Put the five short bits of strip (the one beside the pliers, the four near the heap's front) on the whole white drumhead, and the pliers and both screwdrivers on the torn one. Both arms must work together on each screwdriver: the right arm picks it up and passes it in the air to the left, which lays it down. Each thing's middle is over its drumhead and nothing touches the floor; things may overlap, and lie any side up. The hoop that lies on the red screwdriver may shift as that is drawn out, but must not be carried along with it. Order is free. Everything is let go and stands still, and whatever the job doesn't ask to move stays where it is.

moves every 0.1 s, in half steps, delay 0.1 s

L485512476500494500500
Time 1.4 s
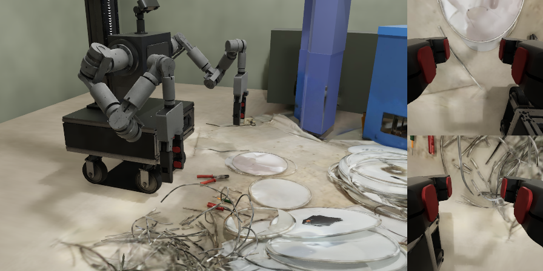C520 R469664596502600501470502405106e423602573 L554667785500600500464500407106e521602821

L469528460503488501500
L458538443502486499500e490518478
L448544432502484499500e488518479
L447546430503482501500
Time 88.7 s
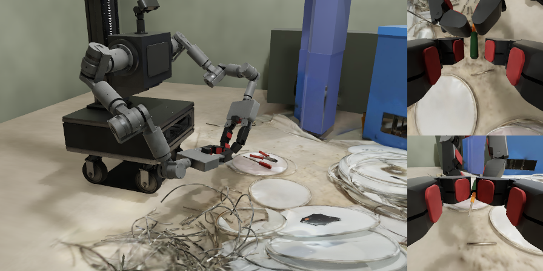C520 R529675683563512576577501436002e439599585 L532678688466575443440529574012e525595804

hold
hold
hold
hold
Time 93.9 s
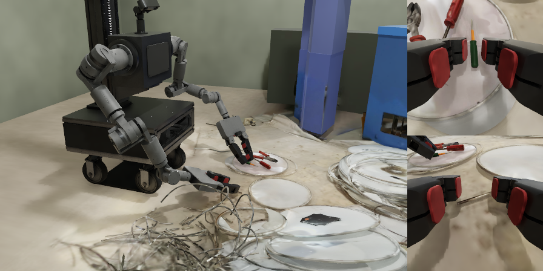C520 R537725685575541552552511416076e431618606 L566725761542578454424502435046e462630850

hold
L501500502500500500505
R500500500500500500510 L499500503500500500512
L500500500500500500514
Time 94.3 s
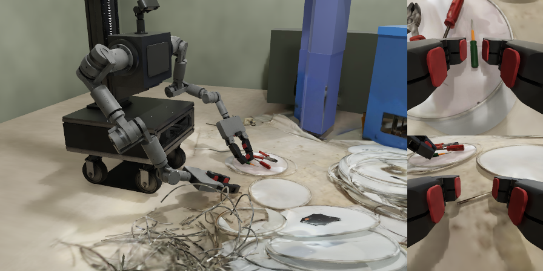C520 R537725685575541552552511416075e431618606 L566725761542578454424502435050e462630850

hold
R498500501500500500505
R500500500500500500509 L498502501500500500512
L500500500500500500510
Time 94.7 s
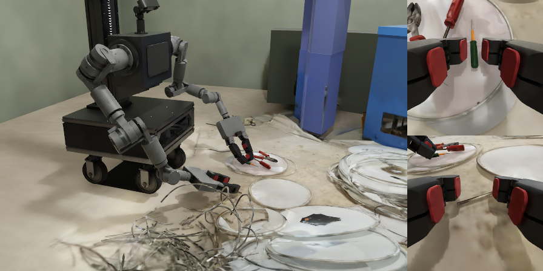C520 R537725685575541552553511416072e431618606 L566725761542578454424502435049e462630850

hold
R500500500500500500508
R500500500500500500507 L500500500500500500511
L500500500500500500514
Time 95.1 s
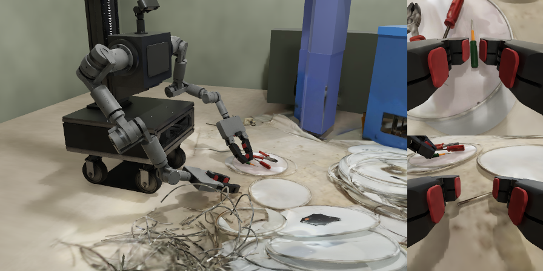C520 R537725685575541552552511416064e431618606 L566725761542578454424502435050e462630850

R500500500500500500505
R500500500500500500511
L500500500500500500507
L500500500500500500517
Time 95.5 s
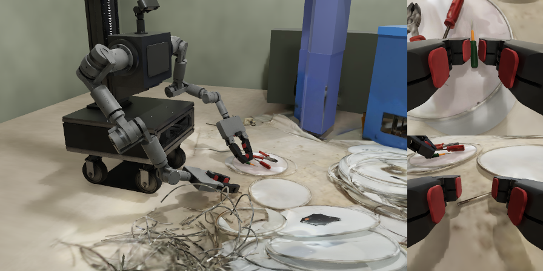C520 R537725685575541552552511416065e431618606 L566725761542578454424502435049e462630850

R500500500500500500507
R500500500500500500508
hold
L498500501500500500512
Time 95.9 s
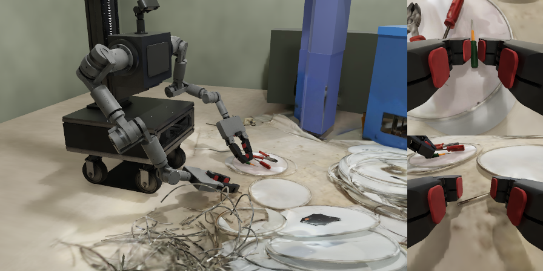C520 R537725685575541552552511416068e431618606 L566725761542578454424502435047e462630850

R500500500500500500511 L500500500500500500511
hold
hold
R500500500500500500506 L500500500500500500511
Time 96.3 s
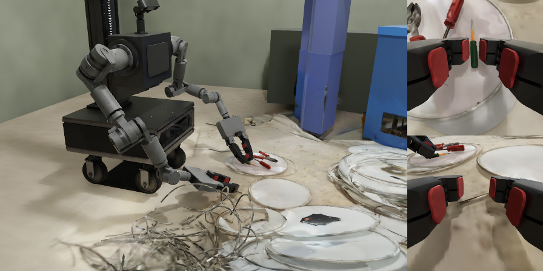C520 R537725685575541552552511416065e431618606 L566725761542578454424502435030e462630850

R500500500500500500509 L500500500500500500514
hold
hold
R500500500500500500507 L500500500500500500509
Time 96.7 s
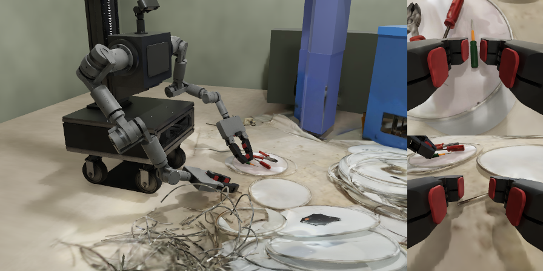C520 R537725685575541552552511416074e431618606 L566725761542578454424502435038e462630850

R500500500500500500506 L500500500500500500518
hold
hold
R500500500500500500510 L500500500500500500506
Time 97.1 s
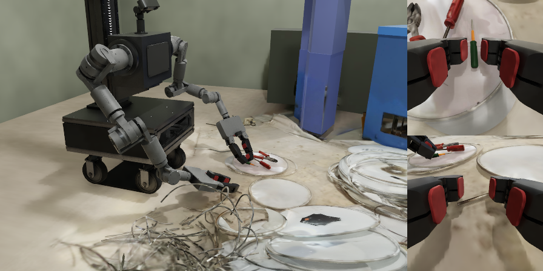C520 R537725685575541552552511416075e431618606 L566725761542578454424502435037e462630850

L500500500500500500507
hold
R500500500500500500507
R500500500500500500509
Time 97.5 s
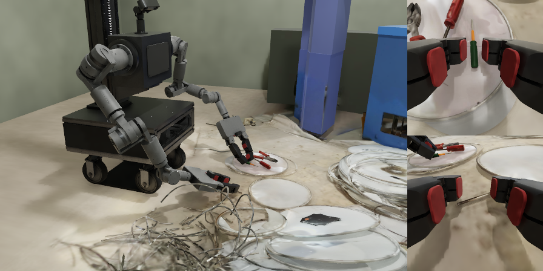C520 R537725685575541552552511416076e431618606 L566725761542578454424502435025e462630850

L500500500500500500513
L500500500500500500513
R500500500500500500507
R500500500500500500506
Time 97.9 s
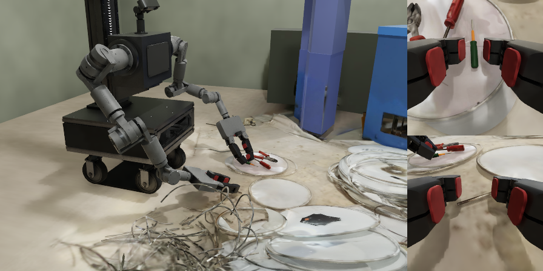C520 R537725685575541552552511416076e431618606 L566724761542578454424502435025e462630850

L500500500500500500515
L500476500500500500512
R499500498500500500511 L498452501
L493434505500500500540
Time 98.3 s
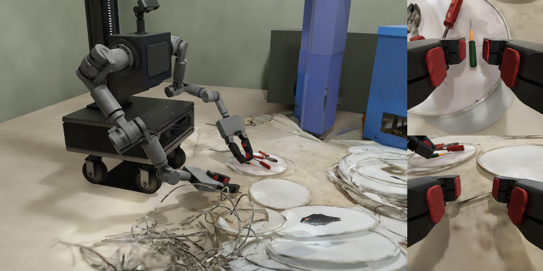C520 R537725685575541552552511416075e431618606 L565720761542578454424502435026e463628853

L490422512500500500540
R501500502500500500506 L487424517498502501535e545438590
R500500500500500500510 L490458512500500500540
L486458515504500499508
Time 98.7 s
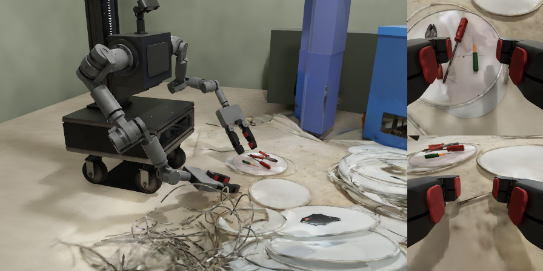C520 R537725685575541552552511416064e431618606 L564705763542578453424501435094e478611866

L485450516504500499529e726240585
R500500500500500500510 L477446530e682256545
L477466542e609324525
L486486543e543404512
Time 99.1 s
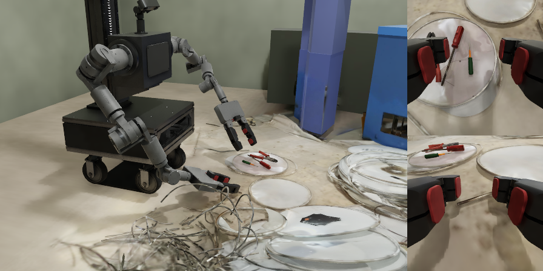C520 R537725685575541552552511416061e431618606 L560698763541578453424501435106e499588876

R500500500500500500508 L504494516
R500500500500500500509
hold
hold
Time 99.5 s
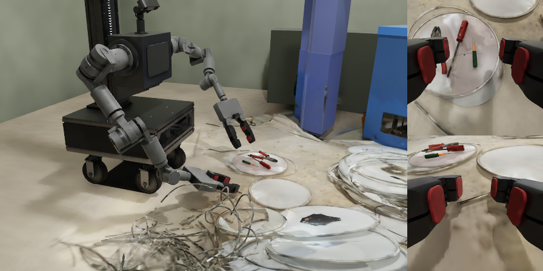C520 R537725685575541552552511416058e431618606 L562698766542579455424503435106e504579877

R500500500500500500508
hold
hold
R500500500500500500505
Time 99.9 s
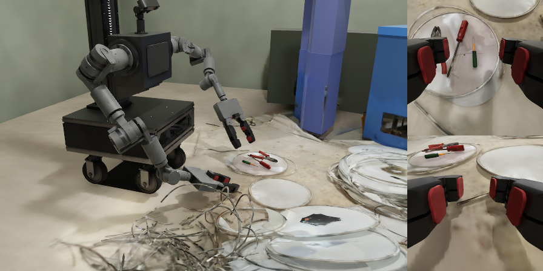C520 R537725685575541552552511416068e431618606 L562698766542579455424503435106e504579877

R500500500500500500512
hold
hold
R500500500500500500506
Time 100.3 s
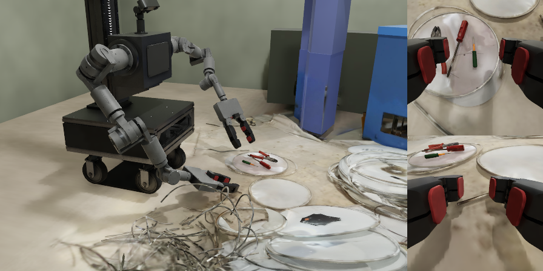C520 R537725685575541552552511416068e431618606 L562698766542579455424503435106e504579877

R500500500500500500508
hold
hold
R500500500500500500506
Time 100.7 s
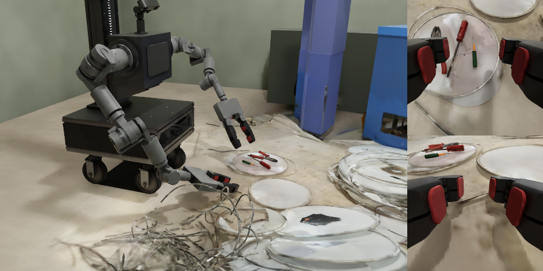C520 R537725685575541552552511416069e431618606 L562698766542579455424503435106e504579877

R500500500500500500508
hold
hold
R502500499500500500508
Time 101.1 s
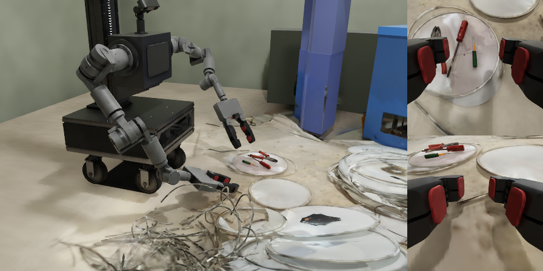C520 R537725685575541552552511416072e431618606 L562698766542579455424503435106e504579877

R500500500500500500506
hold
hold
R502500499500500500511
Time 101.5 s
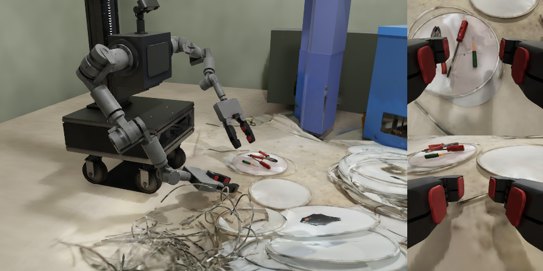C520 R537725685575541552552511416075e431618606 L562698766542579455424503435106e504579877

hold
hold
R500500500500500500506
R500500500500500500509
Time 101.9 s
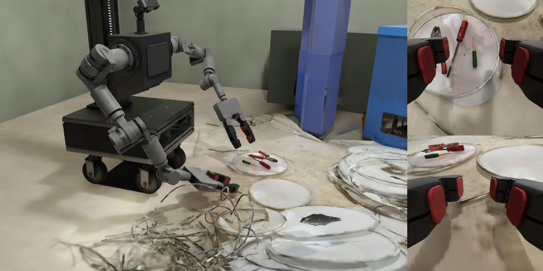C520 R537725685575541552552512416074e431618606 L562698766542579455424503435106e504579877

hold
hold
R500500500500500500507
R500500500500500500506
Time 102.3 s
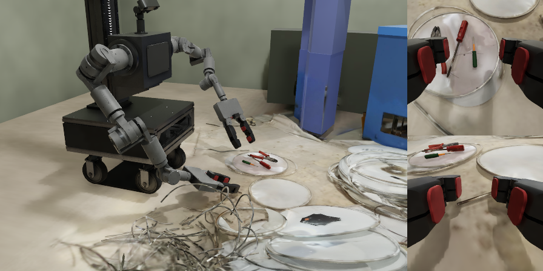C520 R537725685575541552552512416076e431618606 L562698766542579455424503435106e504579877

hold
R500500500500500500505
R500500500500500500509
hold
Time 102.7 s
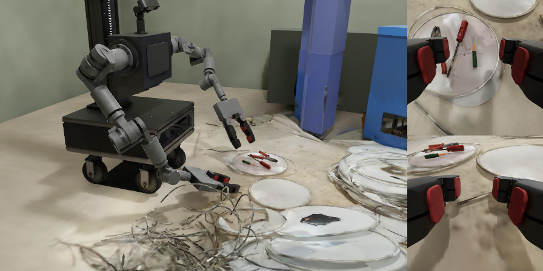C520 R537725685575541552552511416068e431618606 L562698766542579455424503435106e504579877

hold
R500500500500500500506
R500500500500500500509
hold
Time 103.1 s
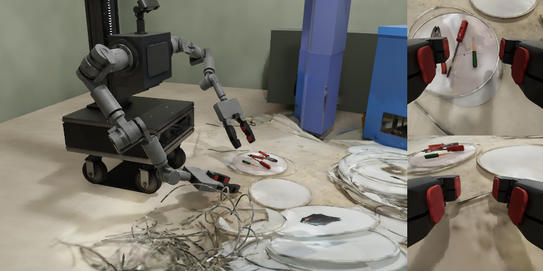C520 R537725685575541552552511416071e431618606 L562698766542579455424503435106e504579877

hold
R500500500500500500508
R500500500500500500508
hold
